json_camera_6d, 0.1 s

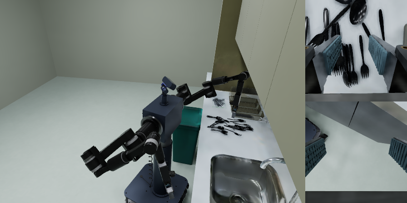R 93 486 1086, 24 90 35, 17 32 -93, 84. L 690 115 1720, 1 88 47, 50 -41 76, 41. Base. Head 47 35. Camera 1005, 0 -88 -47
{"right": {"position": [0.093, 0.486, 1.086], "rotation": [0.956, -0.283, 0.074, 0.166, 0.319, -0.933], "gripper": 0.084}, "left": {"position": [0.690, 0.115, 1.720], "rotation": [-0.866, -0.231, 0.443, 0.499, -0.414, 0.761], "gripper": 0.041}, "base": [0.000, 0.000, 0.000], "head": [0.814, 0.610]}

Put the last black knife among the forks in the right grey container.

{"right": {"position": [0.092, 0.486, 1.086], "rotation": [0.957, -0.282, 0.073, 0.166, 0.320, -0.933], "gripper": 0.084}, "left": {"position": [0.667, 0.135, 1.688], "rotation": [-0.832, -0.256, 0.491, 0.554, -0.397, 0.732], "gripper": 0.041}, "base": [0.000, 0.000, -0.001], "head": [0.814, 0.610]}
